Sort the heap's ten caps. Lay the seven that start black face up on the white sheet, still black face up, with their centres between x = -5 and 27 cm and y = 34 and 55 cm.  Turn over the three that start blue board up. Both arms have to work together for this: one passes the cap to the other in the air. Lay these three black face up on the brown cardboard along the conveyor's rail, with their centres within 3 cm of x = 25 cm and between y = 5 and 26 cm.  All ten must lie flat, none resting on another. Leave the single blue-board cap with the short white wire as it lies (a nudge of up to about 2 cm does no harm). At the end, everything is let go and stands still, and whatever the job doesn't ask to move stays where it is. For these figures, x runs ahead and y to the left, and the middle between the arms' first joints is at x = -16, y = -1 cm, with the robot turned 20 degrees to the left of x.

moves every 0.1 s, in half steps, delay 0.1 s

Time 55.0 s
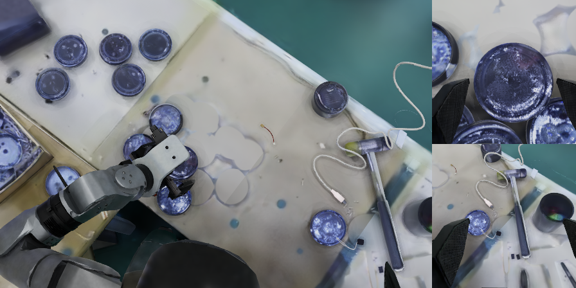C578 R570696247493557582600504506083e549689184 L483738292549580535558500419077e425697252

hold
L503500501501500497463
L503500503501500497463
L503500501502500499476
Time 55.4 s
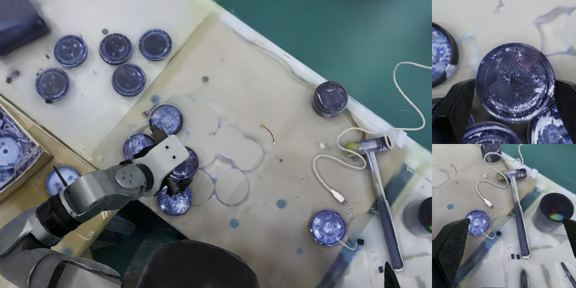C578 R570696247493557582600504506083e549689184 L483738292550579535558499419064e425697252

L500500500500500500476
L500500500500500500476
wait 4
L500468500
L498438501
L474416523
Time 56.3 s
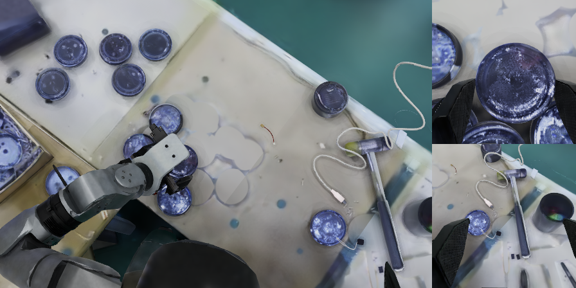C578 R570696247493557582600504506083e549689184 L483732293549579536559501419064e423694254

L445414545497498499490
L410444574
L398470591496492495490e458422501
L385488609501490496490
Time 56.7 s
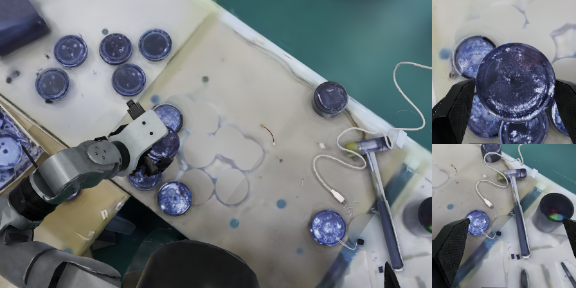C578 R570696247493557582600504506083e549689184 L470725302548581533559498419064e420687257

L383490616503490495490
L382498610503492497490
L379500607503494501490
L393526586501494504490
